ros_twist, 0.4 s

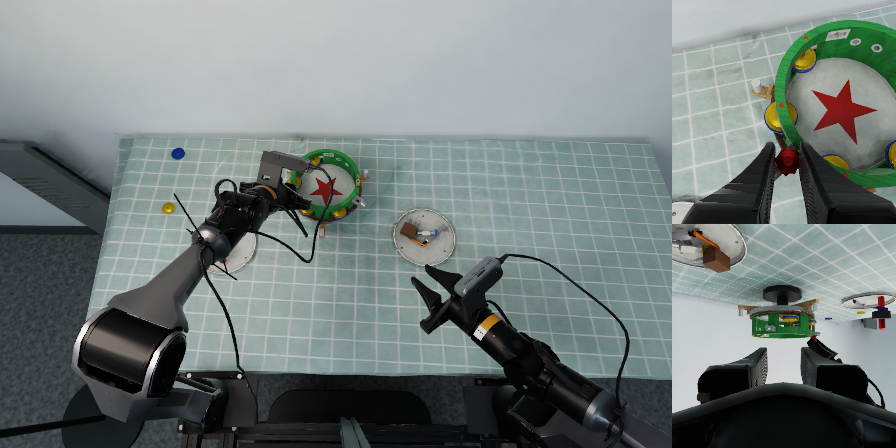R 218 -111 172, 70 59 -40, -65 76 0, 29. L 414 165 139, 59 -18 -78, -28 -96 1, 17. Camera 36 50 851, 39 1 -92, 2 -100 0

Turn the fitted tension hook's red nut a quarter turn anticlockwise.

right_twist: {linear: {x: 0.000, y: 0.000, z: 0.000}, angular: {x: 0.00, y: 0.00, z: 0.00}}
right_gripper: {position: 0.030}
left_twist: {linear: {x: -0.003, y: 0.001, z: -0.004}, angular: {x: 0.01, y: 0.03, z: 0.66}}
left_gripper: {position: 0.000}
